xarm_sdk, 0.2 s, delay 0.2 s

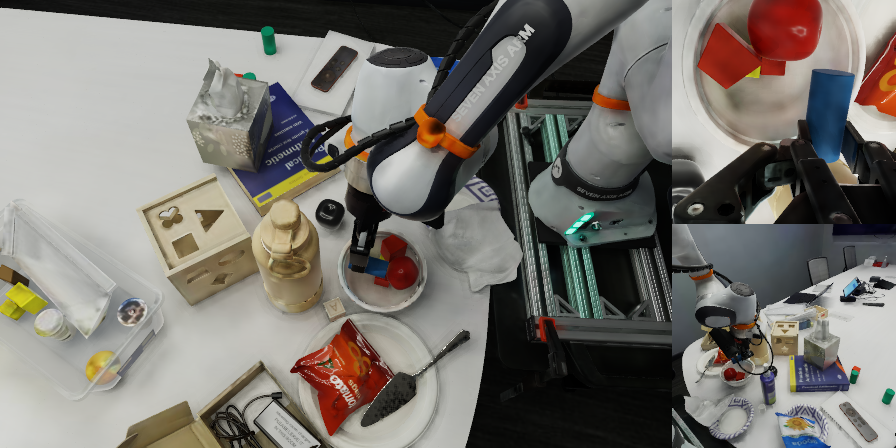R 376 159 105, 7 34 -94, 17 92 35, 28. Camera 398 478 848, 2 -45 -89, -100 -5 0
arm.set_servo_cartesian([375.9, 159.5, 104.5, 159.6, 0.5, 169.6])
arm.set_gripper_position(270)

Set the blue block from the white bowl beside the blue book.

arm.set_servo_cartesian([369.2, 153.8, 110.8, 160.1, -0.2, 169.7])
arm.set_gripper_position(0)
